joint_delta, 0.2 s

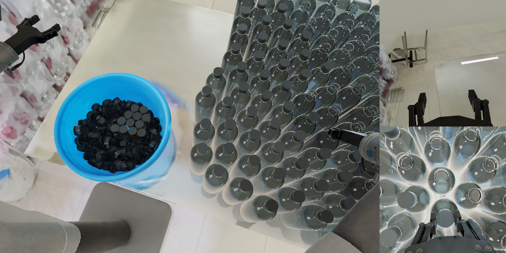R joints 107 78 -99 -51 37 53 63, 467 -651 230, 50 4 -87, 9 -100 0, 29. L joints -12 11 -2 -117 -13 52 -4, 574 222 231, 97 -15 -21, -15 -99 0, 72. Camera 169 -362 799, 34 12 -93, 29 -96 -1

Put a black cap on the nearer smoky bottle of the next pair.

R498502498497499501499485
